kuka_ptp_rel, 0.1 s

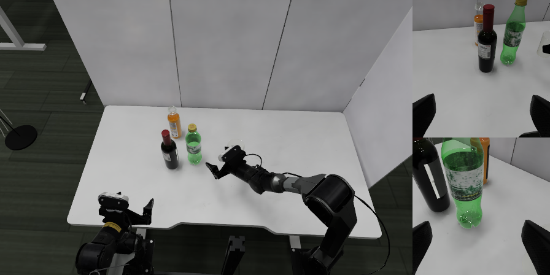R joints 46 106 -47 -1 -26 -2, 334 31 143, 62 65 -44, 72 -69 0, 93. L joints -2 -1 -27 -6 62 6, 109 279 249, 85 -13 -52, -15 -99 1, 99. Camera -179 37 1024, 56 4 -82, 6 -100 -1

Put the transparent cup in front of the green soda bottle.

R: PTP_REL {A1 -1.22, A2 -1.24, A3 1.81, A4 0.17, A5 0.51, A6 -0.27}
R: GRIP(99.0)
